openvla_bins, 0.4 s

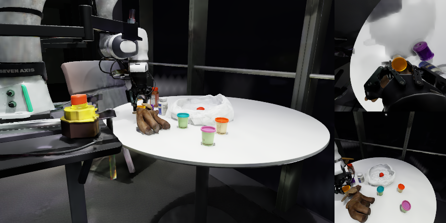R -125 -14 1011, 0 97 25, 66 -19 73, 51. Camera 296, 0 -97 -26

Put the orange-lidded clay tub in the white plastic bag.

127 90 118 129 128 128 33
